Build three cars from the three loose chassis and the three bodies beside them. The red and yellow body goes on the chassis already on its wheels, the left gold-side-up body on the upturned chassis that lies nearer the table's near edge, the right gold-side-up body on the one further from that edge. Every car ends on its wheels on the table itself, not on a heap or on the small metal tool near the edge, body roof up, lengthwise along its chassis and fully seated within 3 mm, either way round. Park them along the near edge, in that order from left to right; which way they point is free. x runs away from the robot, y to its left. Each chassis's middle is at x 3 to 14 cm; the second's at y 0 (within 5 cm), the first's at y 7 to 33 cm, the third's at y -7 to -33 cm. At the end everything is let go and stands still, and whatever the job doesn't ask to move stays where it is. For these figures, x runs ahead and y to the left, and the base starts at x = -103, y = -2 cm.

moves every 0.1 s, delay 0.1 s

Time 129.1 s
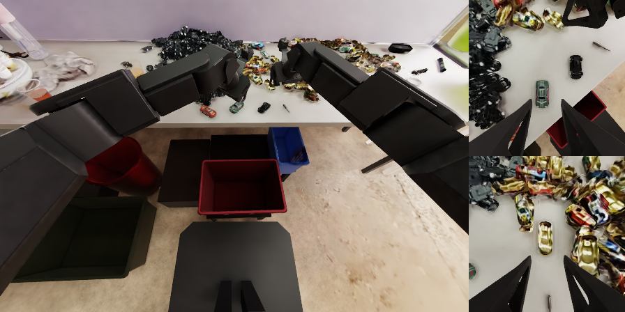C561 R548600392483587547595501531053e598555303 L510593363531587539578500438046e428553305

R496505499
R495505499
R494505499
R494504499
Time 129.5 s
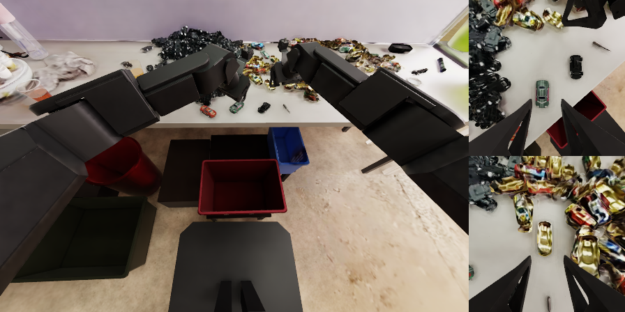C561 R548600392484587547595501531053e597555303 L509593363531587539578500438046e428553305

R495503499
R499502500
hold
hold
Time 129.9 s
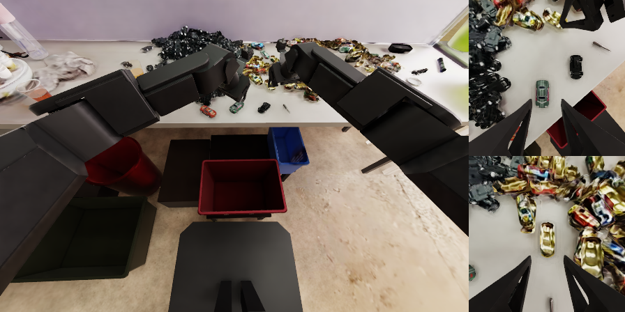C561 R547601392484587547595501531053e597555303 L509593363531587539578500438046e428553305

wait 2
R499503500
R499505501500501500500
R498509502
R497512502
R499510500
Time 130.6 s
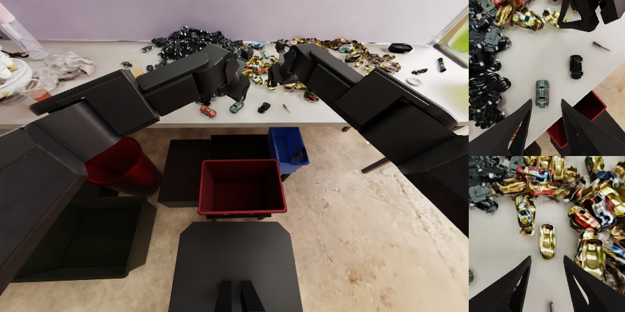C561 R546602393484586548595501531053e595555304 L509593363531587539578500438046e428553305

R500509500
R501509501
R500510501
R499510501
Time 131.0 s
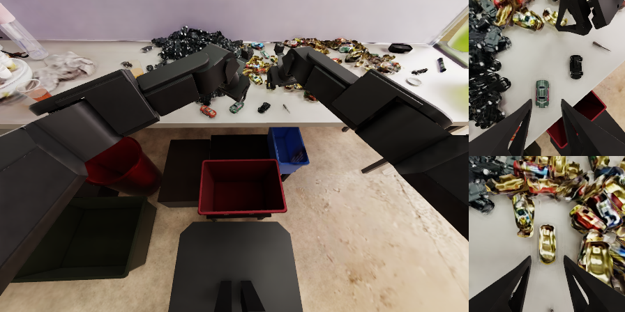C561 R546604394484586548595501531053e594556304 L509593363531587539578500438046e428553305

R499511501
R500510501
R501507499
R501504499
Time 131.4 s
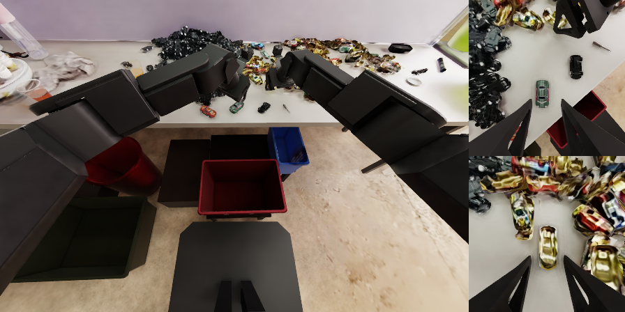C561 R546607395484586548595501531053e593556305 L509593363531587539578500438046e428553305

R500503499
R501503499
R500503499
R500503499
R500502499
hold
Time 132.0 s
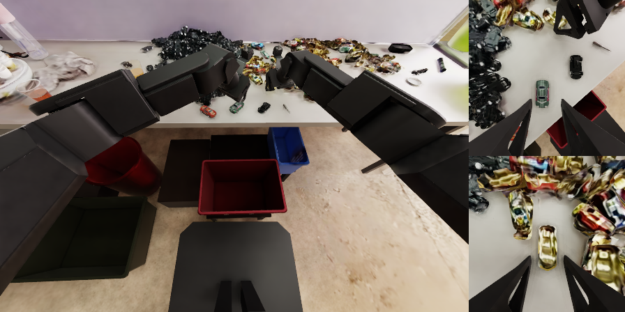C561 R546607395484587547595501531053e592556305 L509593363531587539578500438046e428553305

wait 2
R500501500500501500495
R500501500500501500495
R499501499500500500493
R499500500500500500493
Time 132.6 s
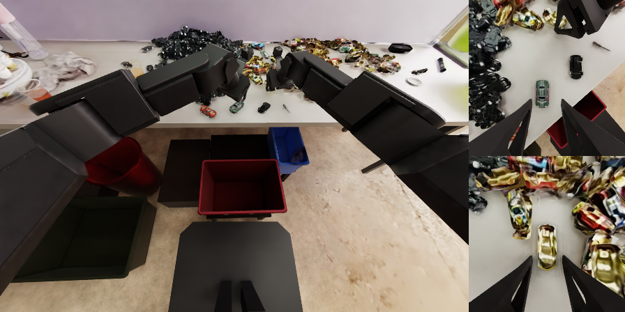C561 R546607395484587547595501530047e592556305 L509593363531587539578500438046e428553305

R499500500500500500493
R500500500500500500493
R500500500500500500493
R500500500500500500493
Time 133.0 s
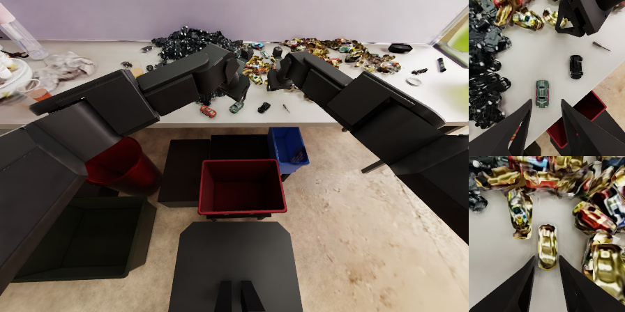C561 R546608394484587547595501530035e592556304 L509593363531587539578500438046e428553305

R500500500500500500493
R500500500500500500493
R500500500500500500493
R500500500500500500493
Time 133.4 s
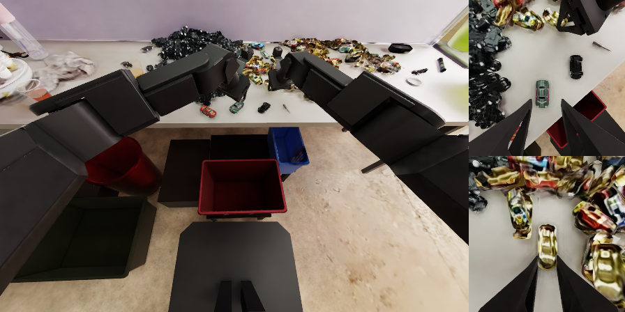C561 R546608394484587547595501530028e592556304 L509593363531587539578500438046e428553305

R500499500500500500495
R500500500500500500495
R500496501501500500507 L500500500499498496505
R500493501 L500499500497497492505
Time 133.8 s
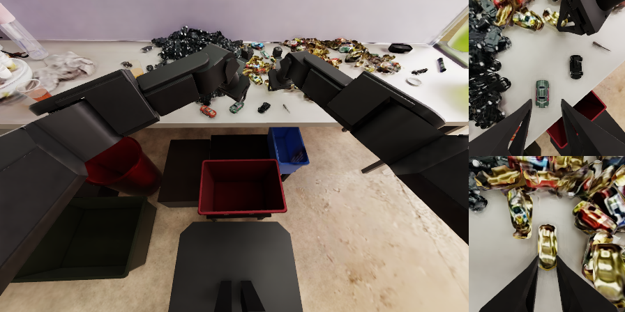C561 R546607394484587547595501530027e592556304 L510593364532586539579499438048e427554305

R500485499500500501500 L499499499495495487500
R500479499500500503500 L498499500495494484500
R498474497500501507500 L499498499494494483500
R500471495500502511500 L498498499494494484500
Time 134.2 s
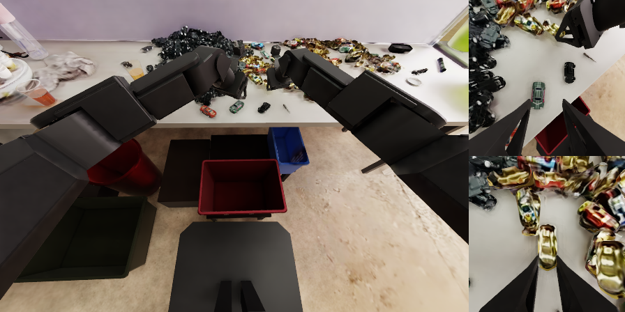C561 R544604391483588544595504530028e594556304 L510592363547581536581477445051e425559301

R494470492501502515500 L500497500495494484500
R490473488500503518500 L499497500494494483500
R486477484499502520500 L499498500494494483500
R488485481498502520500 L497498501494493484500
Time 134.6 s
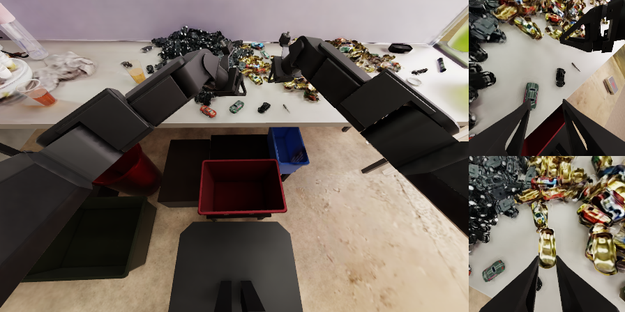C561 R539594387464582544593526527027e599559300 L510589363563570534576454455051e422566296

R495487483498504519500 L498498500494493484500
R497485486498504519500 L498498501494493483500e503525483
R496487487498503519500 L500498499494494483500e505525483
R497489488498503519500e502525482 L504497499494494482500
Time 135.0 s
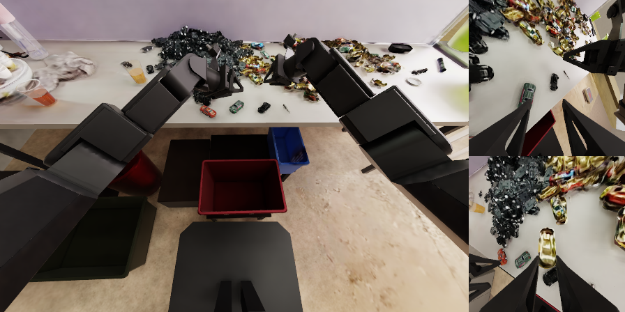C561 R535590380445572542583551522027e601567294 L507588364574557537567434467051e421574290

R499492489498504518500e500526481 L508496499494495482500
R496493490497504520500 L510494498494495481500
R491492489498503520500 L511497498494495482500
R492492490498503520500 L509498498494495482500
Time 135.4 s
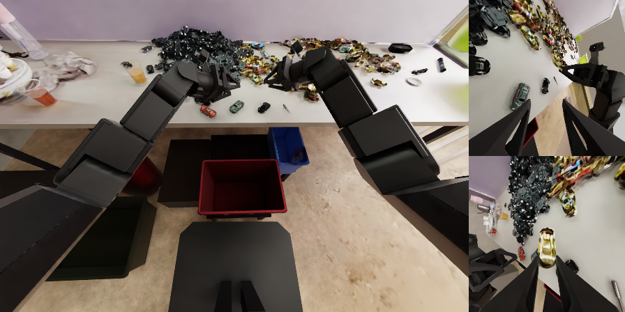C561 R533588376430558542568571516027e601576287 L506586364582541540552418478051e423582283

R494493489497503519500 L509496499494495482500
R495493490497504519500 L509496499493495482500
R494491489498504520500 L509496499493495481500
R494493489498503520500 L509497499494495481500
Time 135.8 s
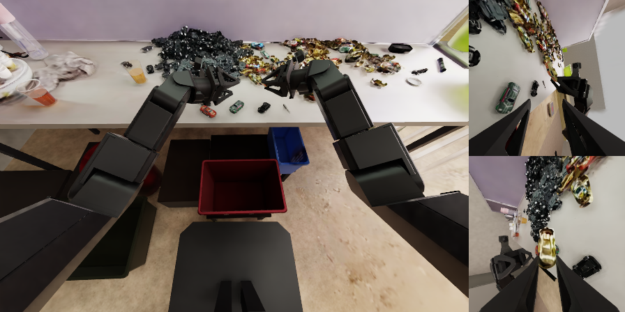C561 R530586371419540543548587510027e598584281 L506583364587523544532406487051e427589277

R494494489497503519500 L508499499494495482500
R496493490497504519500 L507500500493495482500e527522484
R496491490498504520500 L511500502493495484500e529519488
R496493490497504520500 L516500503494496485500
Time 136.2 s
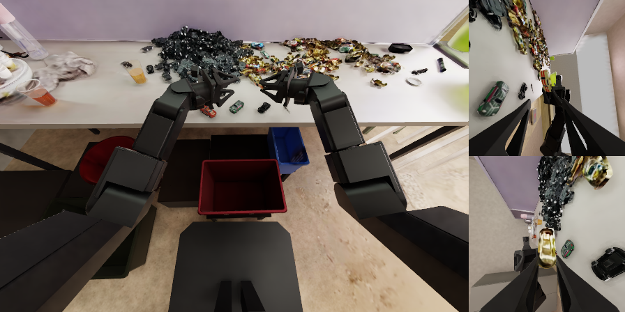C561 R527584366413519545523597504027e593592273 L507581364586506551510401495051e433595272

R496494490497503518500 L522502504496499491500
R497494491498503516500 L521504505497499495500
R500495495499503512500e481514486 L520503505497500496500
R502497498500502507500e487509492 L520502503498501497500
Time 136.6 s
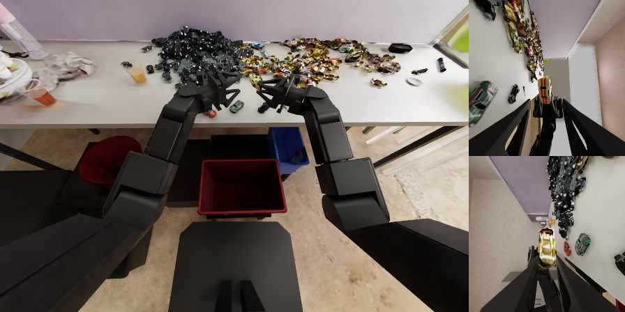C561 R524582362412502547502600500027e587598267 L511581365585501552502400499051e439598271

R503497501500502503500 L519502504
R506498502 L518500504
R506498502 L518498504
R506498502 L518498504
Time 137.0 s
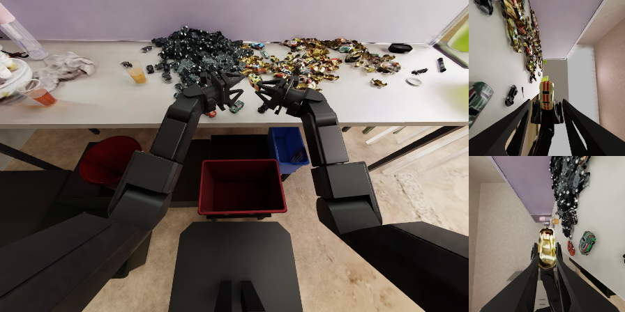C561 R523582362412500547500600500027e584600266 L513581367585500553501400500051e441598272

R506498502 L519499503
R504499501 L518500503
R502500501 L515500501
L513500501
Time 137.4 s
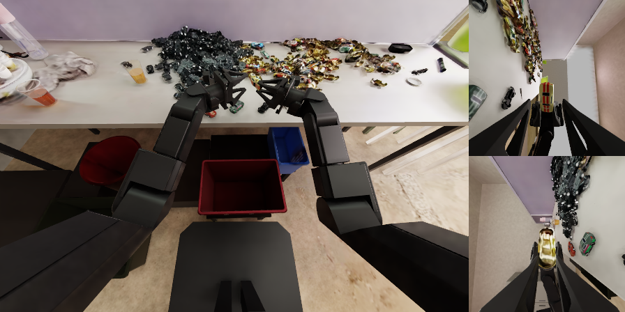C561 R524581362412500548500600500027e584600266 L515581367585500553500400500051e443598273

L512500501
L512500501
L512500501
L510499500
L505500500
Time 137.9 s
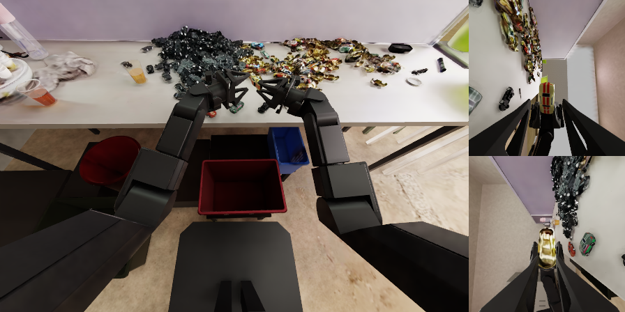C561 R524581362412500548500600500027e584600266 L518581368585500552500400500051e444597274

hold
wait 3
L503501501502500500500
L506501503504500500500
L507503503504501500500
